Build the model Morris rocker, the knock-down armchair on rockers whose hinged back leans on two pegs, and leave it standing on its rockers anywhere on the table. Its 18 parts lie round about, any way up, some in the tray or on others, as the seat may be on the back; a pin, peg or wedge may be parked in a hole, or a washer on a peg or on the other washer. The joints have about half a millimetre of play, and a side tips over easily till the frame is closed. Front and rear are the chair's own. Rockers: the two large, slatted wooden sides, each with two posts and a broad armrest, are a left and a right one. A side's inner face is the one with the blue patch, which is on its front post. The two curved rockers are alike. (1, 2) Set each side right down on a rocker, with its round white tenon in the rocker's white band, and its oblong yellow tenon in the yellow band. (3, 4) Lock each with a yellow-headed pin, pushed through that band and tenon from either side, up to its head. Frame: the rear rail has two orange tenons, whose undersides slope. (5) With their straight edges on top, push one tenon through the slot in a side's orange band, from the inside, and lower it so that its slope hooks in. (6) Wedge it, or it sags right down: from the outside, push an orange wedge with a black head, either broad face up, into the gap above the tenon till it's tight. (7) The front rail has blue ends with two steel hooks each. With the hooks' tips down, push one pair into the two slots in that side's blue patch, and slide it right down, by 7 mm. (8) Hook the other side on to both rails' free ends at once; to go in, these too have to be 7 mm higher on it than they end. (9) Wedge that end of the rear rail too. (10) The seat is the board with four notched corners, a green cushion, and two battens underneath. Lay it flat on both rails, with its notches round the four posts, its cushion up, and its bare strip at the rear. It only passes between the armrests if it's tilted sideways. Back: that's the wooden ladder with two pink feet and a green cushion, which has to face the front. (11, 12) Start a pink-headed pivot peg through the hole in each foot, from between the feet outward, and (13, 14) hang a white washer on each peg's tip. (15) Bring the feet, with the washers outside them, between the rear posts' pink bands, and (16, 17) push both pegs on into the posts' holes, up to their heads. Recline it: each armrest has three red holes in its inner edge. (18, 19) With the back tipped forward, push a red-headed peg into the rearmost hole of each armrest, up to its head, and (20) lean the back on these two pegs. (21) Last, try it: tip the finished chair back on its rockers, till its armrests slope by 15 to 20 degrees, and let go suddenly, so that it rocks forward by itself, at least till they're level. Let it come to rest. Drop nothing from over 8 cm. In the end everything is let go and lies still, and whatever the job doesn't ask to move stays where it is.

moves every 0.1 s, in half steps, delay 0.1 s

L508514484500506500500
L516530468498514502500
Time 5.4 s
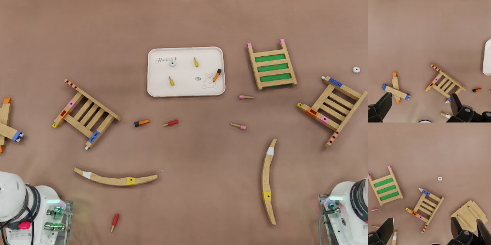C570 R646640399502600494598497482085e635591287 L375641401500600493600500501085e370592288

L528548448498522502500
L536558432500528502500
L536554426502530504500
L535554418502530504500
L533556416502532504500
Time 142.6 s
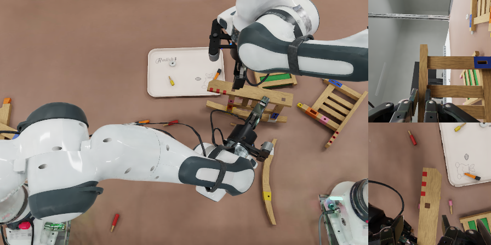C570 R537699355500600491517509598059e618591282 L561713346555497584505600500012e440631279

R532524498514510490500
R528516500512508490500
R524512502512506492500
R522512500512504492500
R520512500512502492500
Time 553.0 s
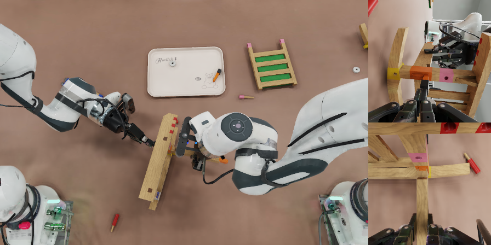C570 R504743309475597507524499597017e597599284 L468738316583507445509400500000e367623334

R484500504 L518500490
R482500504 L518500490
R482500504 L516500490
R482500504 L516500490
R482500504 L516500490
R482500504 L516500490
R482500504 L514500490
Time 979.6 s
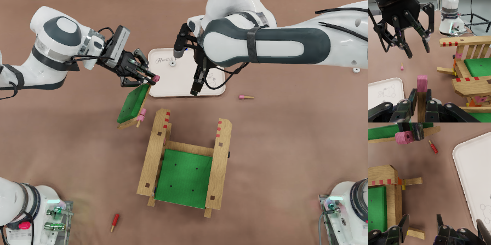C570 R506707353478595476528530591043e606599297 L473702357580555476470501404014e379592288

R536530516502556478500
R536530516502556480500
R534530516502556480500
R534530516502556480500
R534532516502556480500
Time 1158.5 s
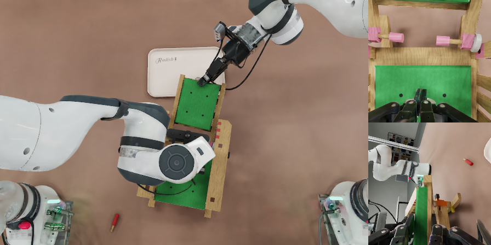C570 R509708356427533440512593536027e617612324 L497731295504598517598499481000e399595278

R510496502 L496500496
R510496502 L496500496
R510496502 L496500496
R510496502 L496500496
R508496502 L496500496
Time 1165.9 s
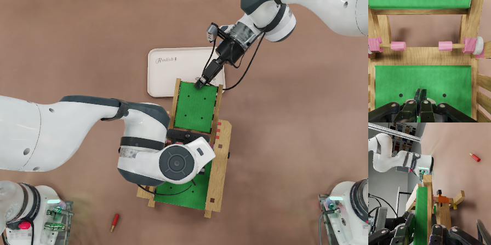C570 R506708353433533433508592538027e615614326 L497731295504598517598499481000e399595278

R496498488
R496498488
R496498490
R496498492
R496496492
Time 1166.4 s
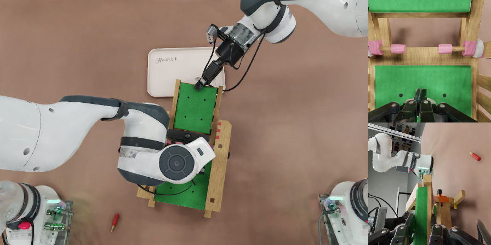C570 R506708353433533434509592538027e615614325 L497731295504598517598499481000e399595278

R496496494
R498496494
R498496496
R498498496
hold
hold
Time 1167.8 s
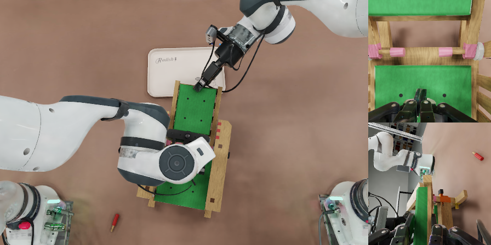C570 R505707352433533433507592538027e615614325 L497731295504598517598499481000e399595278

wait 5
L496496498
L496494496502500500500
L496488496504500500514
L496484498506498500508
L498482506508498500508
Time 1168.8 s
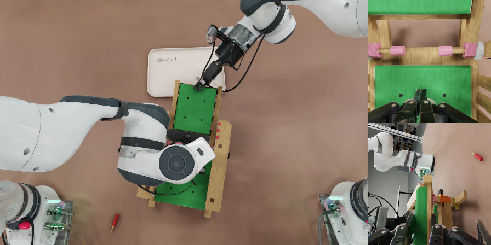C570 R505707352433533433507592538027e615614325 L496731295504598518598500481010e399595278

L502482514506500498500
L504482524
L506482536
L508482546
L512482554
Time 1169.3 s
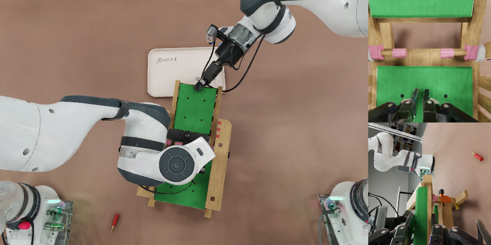C570 R505707352433533433507592538027e615614325 L496731297504598520598500482008e399595279

L514482556
L518482556
L522482554
L524482552
L522482542
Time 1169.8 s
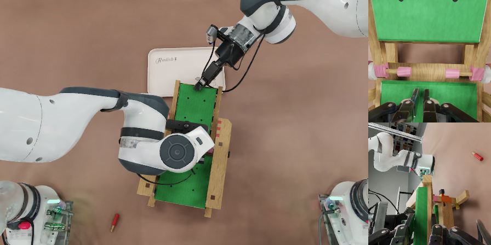C570 R505708352433533433507592538027e615614325 L496731304503598520599500483008e400596280

L522482538
L520482534
L520482534
L518482534
L518482534
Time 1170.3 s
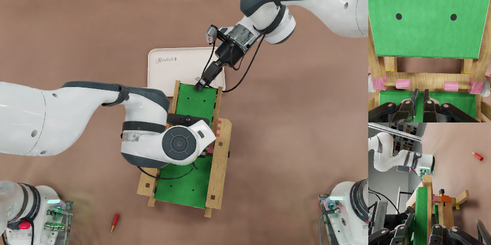C570 R505708352433533433507592538027e615614325 L497731308503598520599500483008e400596282

L518482536
L518482532
L518480526
L518478520
L516476518502506498500
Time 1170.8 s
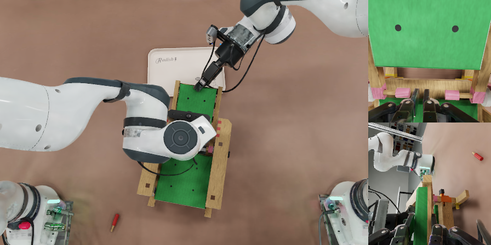C570 R505708352433533433507592538027e615614325 L497732311503598520599501483008e401597283

L516474516504506498500
L514476514
L508482510
L500488504
L494494500
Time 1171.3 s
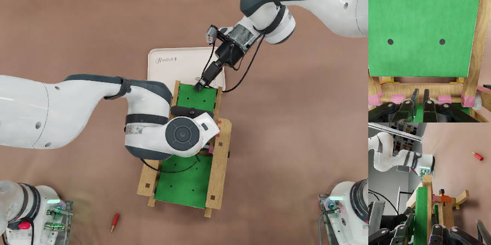C570 R505708352433533433507592538027e615614325 L500729313505598521598499481008e401597283

L494496498
L494496498
L496496496
L496496498
L496496498
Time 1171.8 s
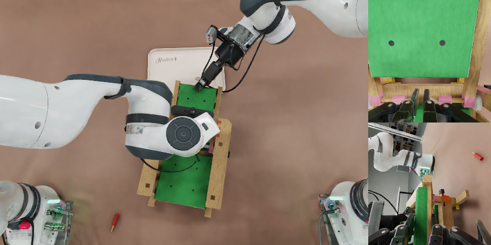C570 R505708352433533433507592538027e615614325 L500729313504598521598500480008e401597283

L496498500
L496500500
L496502498
L496502498
L496502498
L496502498
L496502498
hold
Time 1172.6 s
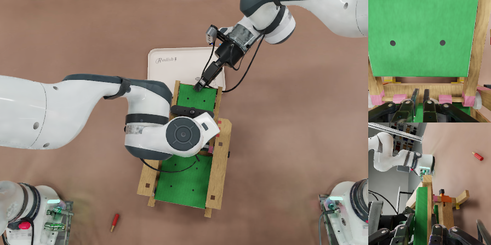C570 R505708352433533433507592538027e615614325 L500729313504598521598500481008e401597283

hold
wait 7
L502502502498498500500
R502502502 L504502502496498500500
R502504502 L504504504
R502504504498500500490 L504504502492500500500
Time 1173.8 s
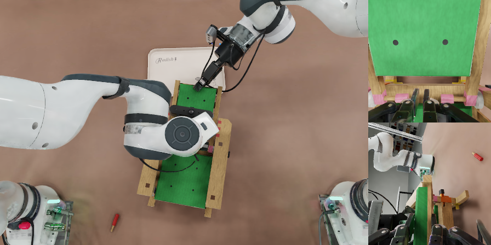C570 R505708352433533433507592538027e615614326 L499729313504598521598500481008e400597283

R502506504 L506504502492500500500
R502506502 L508506500490500500500
R502506502496500500490 L508506498490502500500
R500504502 L510506494492504500500
R500504502496500502490 L510506494492504500500
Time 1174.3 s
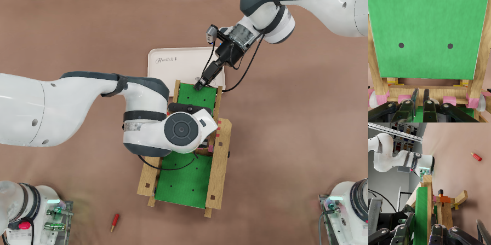C570 R506709353433532433507593537027e615615327 L498729315503598520598500483008e400597284

R502504504 L512506492492504500500
R502504504 L510506492492504500500
R502504504496500502490 L510506496494504500500
R502502504 L510504498
R502502504 L508504500
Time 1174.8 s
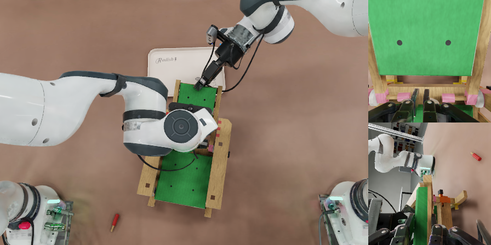C570 R506710353433530432506593535027e615617328 L499729314504598518598499481008e400597284

R502502504 L508504500
R502502504498500502490 L508504500
L506502500
hold
hold
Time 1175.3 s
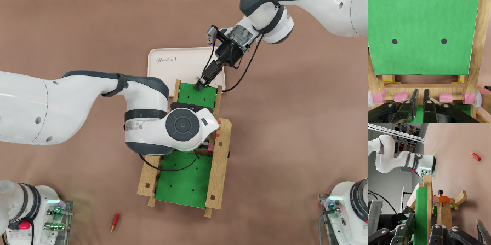C570 R506710354433529432506594534027e615618329 L500730314504599517598499481008e401597284

hold
hold
hold
hold
hold
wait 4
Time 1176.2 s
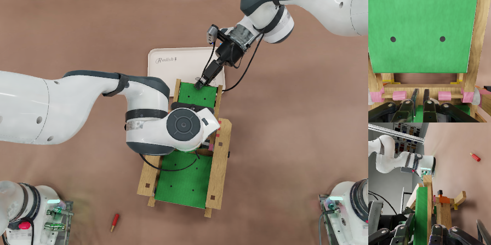C570 R506710355432529432506594534027e615618329 L500730314504599517598499481008e401597285

R500498496
R500498496
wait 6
R500500496
R500500496
R500498494
R500498494
R500496494502500500490
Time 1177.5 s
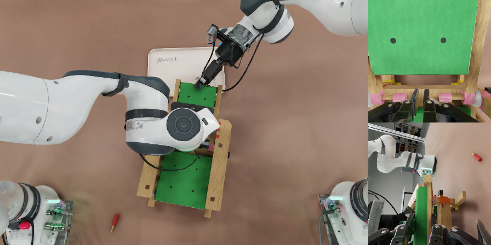C570 R506710354433528432505594534027e616618329 L500729314504598517598499481008e401597285

R500496494
R500496494
R500496494504502500490
R502496496
R502496496
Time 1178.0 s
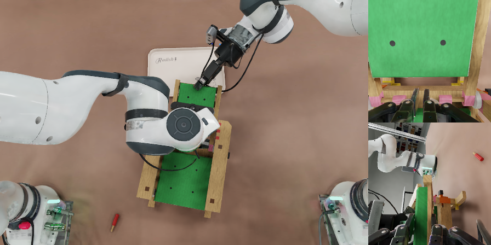C570 R505710354433528431504594534027e616618329 L500729314504598517598499481008e401597284

R502496496
R502496496
R502496496
R502498498
hold
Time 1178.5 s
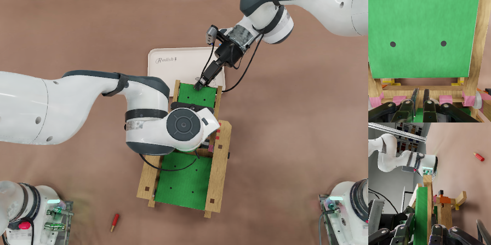C570 R505710353433528432504594535027e616618329 L500729314504598517598500481008e401597284

hold
hold
hold
hold
hold
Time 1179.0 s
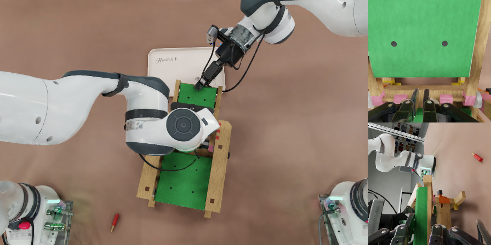C570 R506709353432530433505593536027e616616328 L500730314504599517598500481008e401597284

hold
hold
hold
hold
R498498502
R498496502
R496496502
R496494502
R496496500
R496496500
R496496500
R496496500
R496496500
R496496500
R496498500
R496498500
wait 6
R498500504
R498498502
hold
R498498500
R498498498
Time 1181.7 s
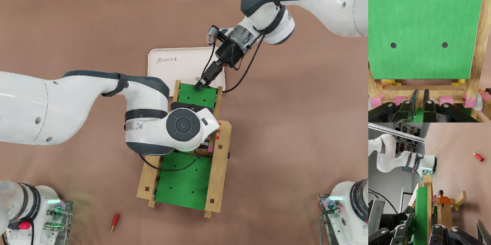C570 R505709352432529433505593536027e616616328 L500729314504598517598499481008e401597284

hold
hold
hold
hold
hold
R498498496
R498498496
R500498496
R500498496
R502500496
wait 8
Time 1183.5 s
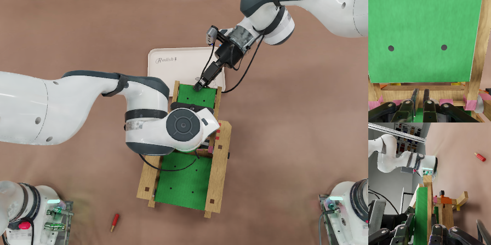C570 R505708352432529433505593535027e615616327 L500729314504598517598499481008e401597284

hold
hold
hold
hold
hold
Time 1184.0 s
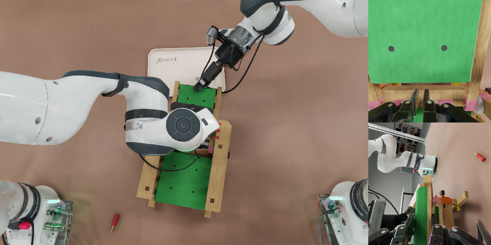C570 R505708352432529433505593535027e616616327 L500729314504598517598499481008e401597284

hold
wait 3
L500500498502498500500
L500500496504500500508
L498498494506500500508
L498498496508500500512
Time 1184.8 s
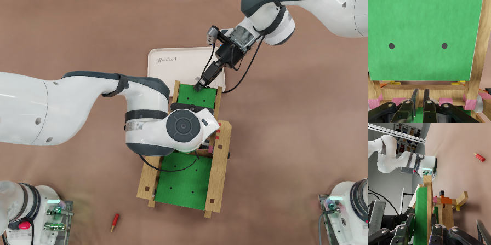C570 R505708352432529433505593535027e616616327 L500730313504598517598499481015e401597284

L498496496508500498505
L498496500508502498508
L496494502508502498500
L496496504506502500506
L500496504
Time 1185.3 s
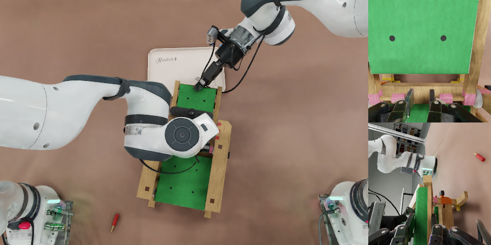C570 R505708352432529433505593535027e616616327 L500729312505598521598499481024e401597283

L502498504
L502498504
hold
L504500502
L504500502502500500505
L504502502502500500505
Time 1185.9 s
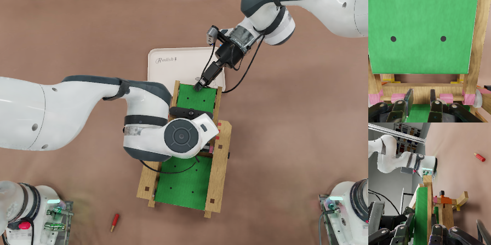C570 R505708352432529433505593535027e616615327 L500729312505598522598499481026e400597283

L504502502500500500507
L502502500500502502506
L502502500500502502508
L500504500500502502508
L498504500500502502509
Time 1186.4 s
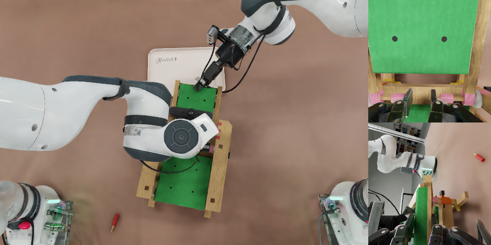C570 R505708352432529433505593535027e616615327 L500729312505597522598499482028e400597283

L498504502500502502509
L498504502500502502511
L496504502500502502511
L496504502500502502511
L496504502500502502511
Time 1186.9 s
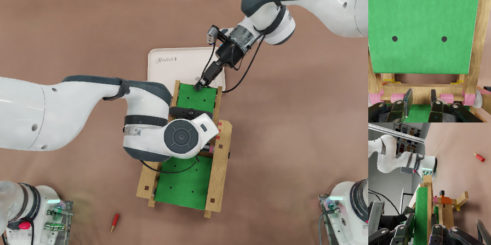C570 R505708352432529433505593536027e616615327 L500729312505597522598499482028e400597283

L496504502500502502511
L496504502500502502511
L496504502500502502511
L496504502500502502511
L498504502500502502511
L498504502500502502511
L498504502500502502511
L498504502500502502511
L498504502500500500511
L498502502500500500511
L498502502498500500511
L498502502498500500496
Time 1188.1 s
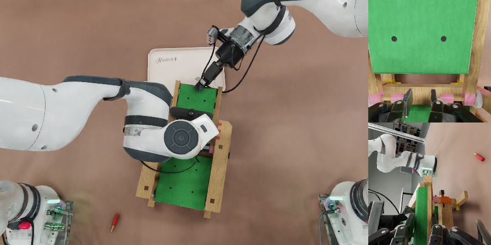C570 R506708352432529433505593536027e616615327 L500729312505597522598499481028e401597283

L498502502
L496500502
L496500504
R494496506 L502494500
R494496506 L504492498
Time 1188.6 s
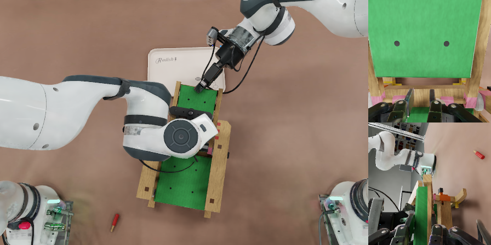C570 R506709351433530432505593536027e616615327 L499730313504597522598500480024e401597283

R494496506 L504492498
R494496506 L504492498
R494496506 L504492498
R494496506 L504492498
R494496506 L504492498
R494496506 L504492498
R494496506 L504492498
R494496506 L504492496
R494496506 L504494496
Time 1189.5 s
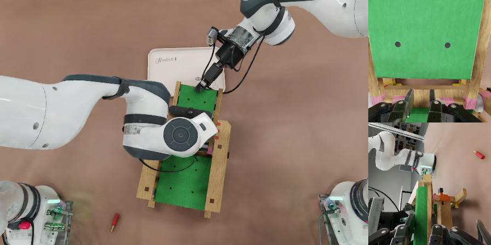C570 R506709351433530432505593536027e616615327 L499730313504598522598500481024e400597283

R496496506 L502494496
R496494506 L502496494
R496494506 L502498494
R496494506 L500500494
R498494506
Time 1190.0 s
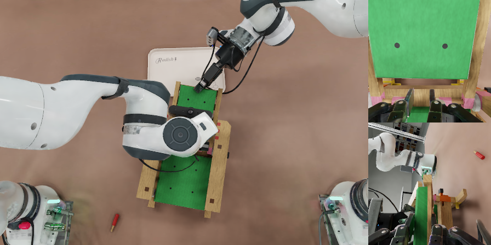C570 R506709351433529432505593535027e616616327 L499729313505598522598499481024e400596283

R498494506
R498494504
R498494504
R498496504
R500498504
hold
R500502502
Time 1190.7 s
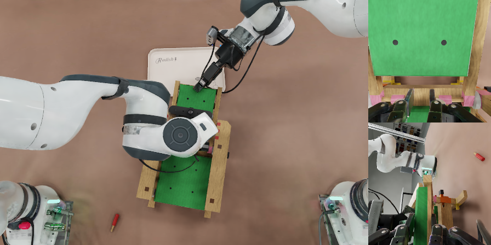C570 R505709352432529433505593536027e616616327 L499729313505598522598499481024e400596283

hold
R502504500
R502504500
R502504500
R502504500
R502504500
R502504500
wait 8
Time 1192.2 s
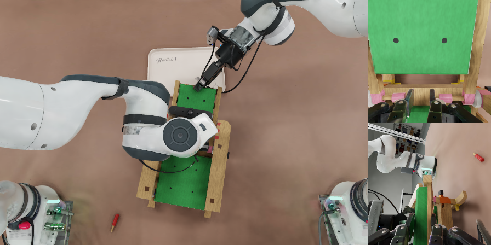C570 R505709352432529433505593535027e616616327 L499729313505598522598499481024e400596283

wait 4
L500500500500500500507
L500502500500500500506
L500502500500500500510
hold
L500502500500498500507
hold
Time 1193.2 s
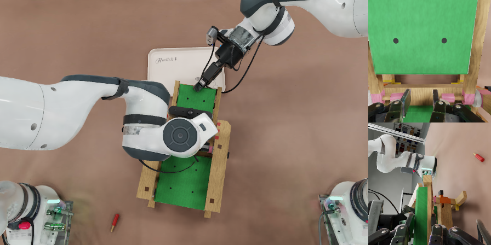C570 R505709352432529433505593536027e616616327 L499729312505598521598499481034e400596283

L498502500500498500506
hold
hold
hold
hold
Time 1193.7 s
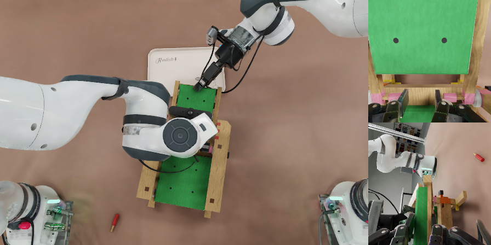C570 R505709352432529433505593536027e616616327 L499729312505598521598499481040e400596283

hold
L500502500500498500505
L500504500500498500505
L500504502500498500510
L500504502500500500506
L502506502500500500511
L502506502500500500506
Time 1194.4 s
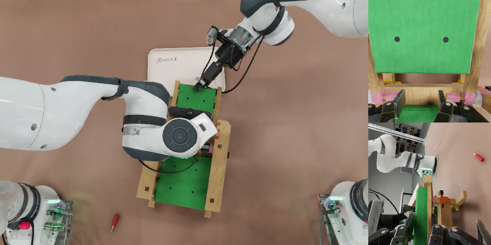C570 R505709352432529433505593536027e616616327 L499729312505598521598499482050e400596283

L502508502500500500510
L504508502500500500506
L504508502500500500510
L504508504500502500506
L504508504500502500505
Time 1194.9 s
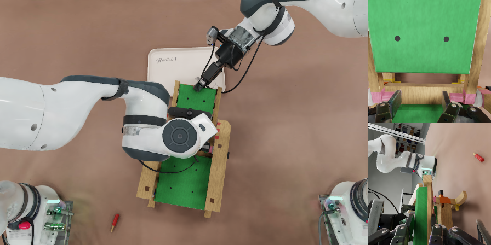C570 R505709352432529433505593536027e616616327 L499729312505598521598499482066e400596283

L502510504
L502510504
L502508504
L500508504
L500506504
L500506502
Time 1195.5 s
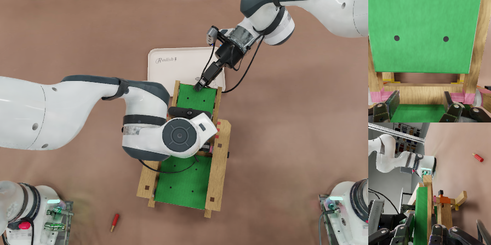C570 R505709352432530433505593536027e616616327 L499730312505598521598498482066e400597283

L500506502
L500504502
R500498496 L500504502
R500498496 L500504502
R500498496 L500504502
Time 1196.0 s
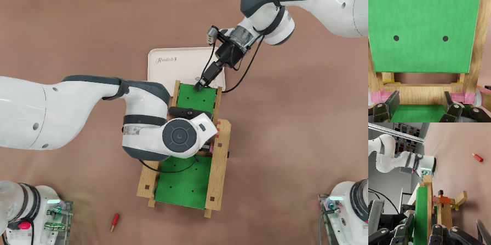C570 R505709353432530433505593536027e616616327 L499730313505597522598499482066e401597283

R500498496 L500504500
R500498496
R500498496
R500498496
R500498496
R500498496
R500498496 L500502500500500502479
R500498496 L500500500500500502479
R500498496 L500496498500500502479
L502486498500500500492
R500504508 L506464496
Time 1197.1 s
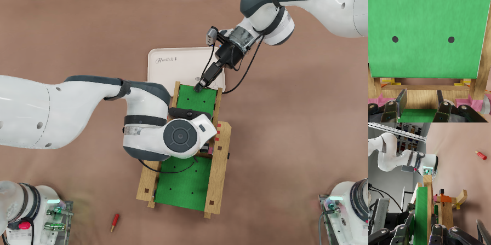C570 R505709351433528432504594535027e616616327 L498733312504598520598500482045e401597284

R500504510 L508444496
R500504510 L506428492
R500504510 L504414488
R500504510 L502404482
R500504510 L500400478
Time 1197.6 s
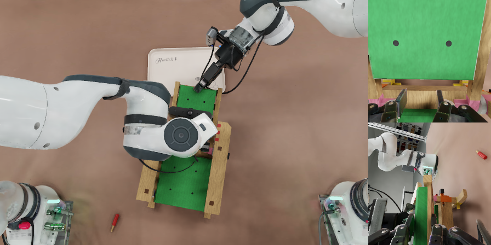C570 R505709351433528432504594535027e616616327 L499728312504598521598500482045e400596282

R500504508 L498402476
R498502504 L496404476
L496408476
L496412476
L496420478
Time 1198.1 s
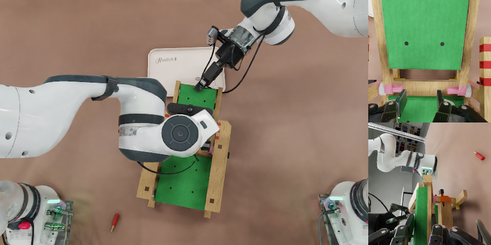C570 R506709352432529432505594535027e616616328 L499718311504597522598500482045e394594278

L496426478
L494434486496492498500
L490440494494484496500
L486440506490472494500
L480438520488462494500
